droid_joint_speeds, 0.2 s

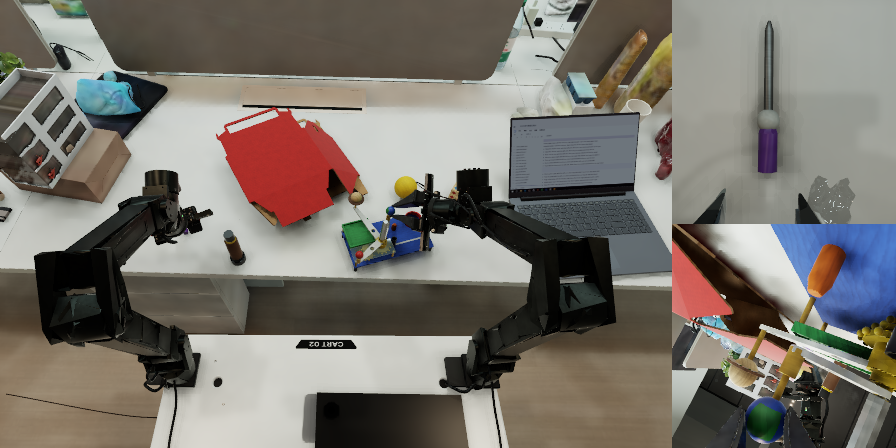R joints 4 85 43 -8 -51 105, 327 -144 114, 32 81 -50, -89 9 -44, 21. L joints 6 81 45 -28 -7 -15, 312 359 48, 38 16 -91, 39 -92 0, 35. Camera -177 4 869, 53 -1 -85, 0 -100 2

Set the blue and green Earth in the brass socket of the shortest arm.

[0.00, 0.04, -0.05, 0.10, 0.00, 0.00, 0.82, 0.00, 0.00, 0.00, 0.00, 0.00, 0.00, 0.63]
